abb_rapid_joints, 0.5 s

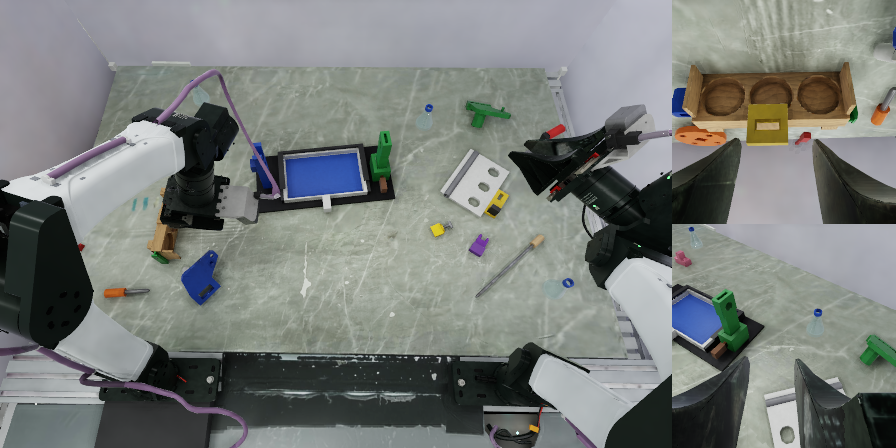R joints -24 70 30 38 -64 -1, 339 -295 233, 78 63 0, 63 -78 0, 33. L joints -17 101 70 -64 -16 74, 291 301 89, -1 29 -96, -100 1 2, 52. Camera 1 -1 720, 39 1 -92, 1 -100 0
T_ROB_R: MoveAbsJ [-24.0,69.9,30.4,37.7,-63.8,-1.4], vmax, fine, tool0;
T_ROB_R: g_MoveTo 32.7;
T_ROB_L: MoveAbsJ [-16.8,101.5,70.3,-64.4,-15.7,73.8], vmax, fine, tool0;
T_ROB_L: g_MoveTo 52.3;

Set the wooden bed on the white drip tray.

T_ROB_R: g_MoveTo 33.5;
T_ROB_L: MoveAbsJ [-16.3,102.4,66.9,-58.3,-15.7,74.8], vmax, fine, tool0;
T_ROB_L: g_MoveTo 51.1;
